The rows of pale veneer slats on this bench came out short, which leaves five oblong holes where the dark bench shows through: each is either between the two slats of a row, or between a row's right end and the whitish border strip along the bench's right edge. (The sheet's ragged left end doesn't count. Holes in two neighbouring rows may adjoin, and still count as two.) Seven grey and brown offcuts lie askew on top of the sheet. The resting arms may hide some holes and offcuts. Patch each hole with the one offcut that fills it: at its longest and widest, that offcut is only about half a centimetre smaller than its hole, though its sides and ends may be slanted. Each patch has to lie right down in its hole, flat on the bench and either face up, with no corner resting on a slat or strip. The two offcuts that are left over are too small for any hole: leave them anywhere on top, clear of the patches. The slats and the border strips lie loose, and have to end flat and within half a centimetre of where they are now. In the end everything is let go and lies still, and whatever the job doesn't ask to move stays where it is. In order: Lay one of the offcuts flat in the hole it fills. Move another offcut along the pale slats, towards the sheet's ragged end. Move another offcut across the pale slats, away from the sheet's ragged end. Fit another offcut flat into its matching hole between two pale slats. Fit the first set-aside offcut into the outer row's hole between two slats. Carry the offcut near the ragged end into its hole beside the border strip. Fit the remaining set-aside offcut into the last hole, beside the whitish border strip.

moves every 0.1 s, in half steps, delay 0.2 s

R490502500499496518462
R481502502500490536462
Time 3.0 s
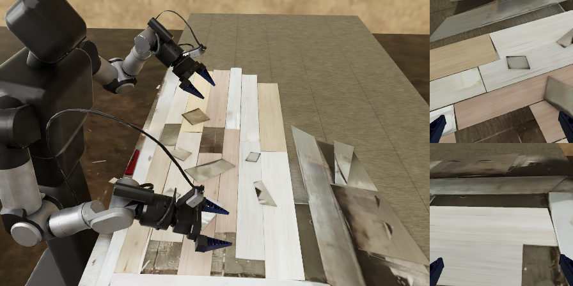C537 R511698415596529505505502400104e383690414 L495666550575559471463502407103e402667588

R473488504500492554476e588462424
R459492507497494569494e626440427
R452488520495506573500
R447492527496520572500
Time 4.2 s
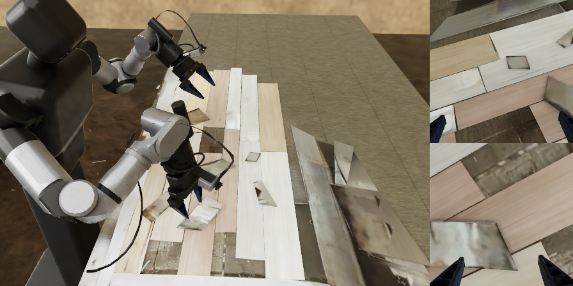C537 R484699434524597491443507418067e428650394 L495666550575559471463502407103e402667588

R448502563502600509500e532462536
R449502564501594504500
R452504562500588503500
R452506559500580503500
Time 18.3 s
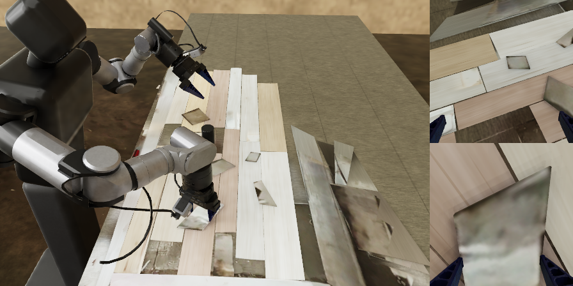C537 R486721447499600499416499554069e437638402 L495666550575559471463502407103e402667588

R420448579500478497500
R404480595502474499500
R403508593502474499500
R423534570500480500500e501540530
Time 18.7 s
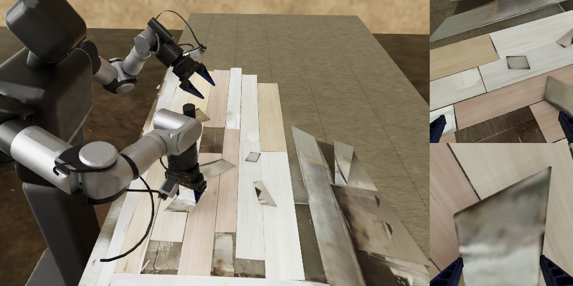C537 R472712461500600500411500545069e437637402 L495666550575559471463502407103e402667588

R447548545500486500500e497546525
R472542523500494500500
R488532510
R500516503
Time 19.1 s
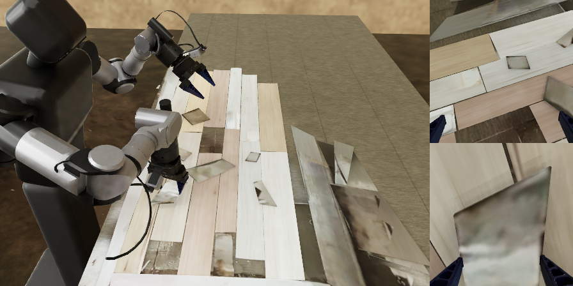C537 R461718471500600500406500535069e437642406 L495666550575559471463502407103e402667588

R500506503
hold
hold
R501500502500500500514 L483526488505504509465
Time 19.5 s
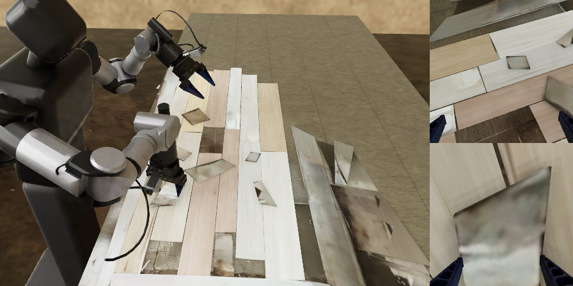C537 R460721472500600499406500535069e437644407 L495666550575559471463502407103e402667588

R501500502500500500507 L464552475507508518465
R500478487 L440584461513512528479
R497454474 L426606452516516536500e492480519
R494440438 L422614447517518537500e499474521
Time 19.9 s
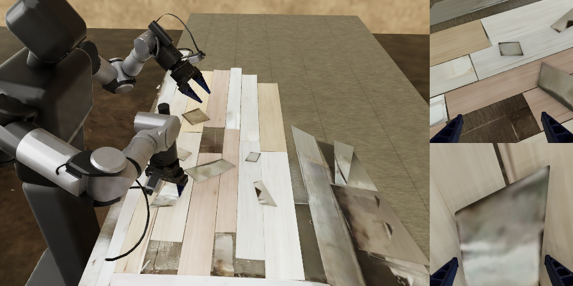C537 R460721472500600499406500535078e437643406 L490674547568567471460501409071e401666589

R486440409 L422616450520516538500
R482452391 L424616450520516535500
R481462390 L427614448519518533500e529494492
R478468387 L446596461513512526500e523490497
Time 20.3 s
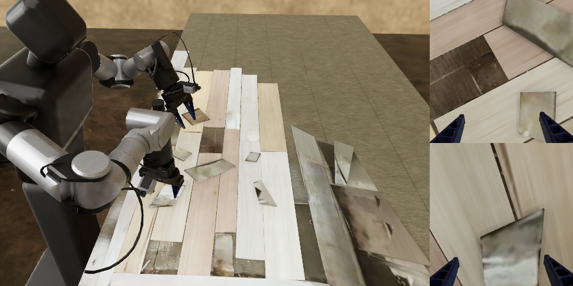C537 R458710457500600499406500535077e432636393 L474697537545586475449501414069e402664590

R480472388 L467574481510508515500
R483480411 L483538491506504508500
R489488435e448488457 L493510495
R493494469e472500478 Le506482511
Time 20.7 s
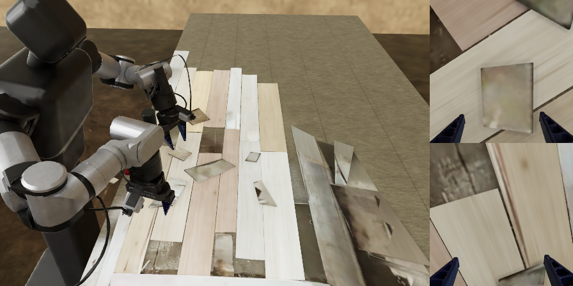C537 R454704434500600499406500535077e420629376 L464715530529594480443500418069e405664589

R497498490 Le504484512
hold
hold
hold
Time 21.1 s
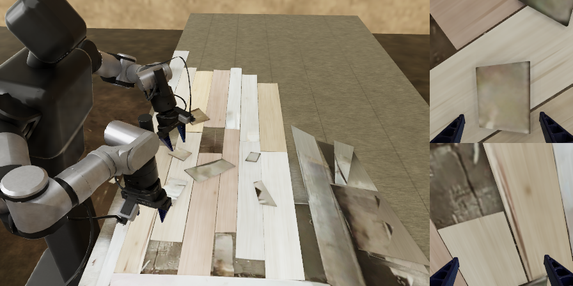C537 R453703428500600499406500535077e414628371 L464715530528594481442500418069e406662590

hold
hold
L506512495
L511522488
L508526488
